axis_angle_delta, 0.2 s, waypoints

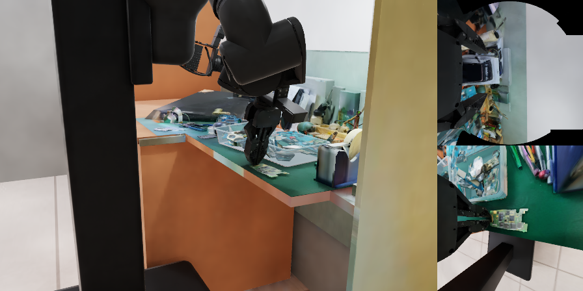R 170 -116 16, -4 25 -97, -99 -13 0, 9. L 371 232 205, 95 -13 -28, -13 -99 0, 108. Camera -297 -996 322, 37 89 -26, 92 -39 0

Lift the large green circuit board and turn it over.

right position: 0.1 -2.2 -0.1; rotation: -0.95 -0.25 -0.21 2.5; gripper: 0.9
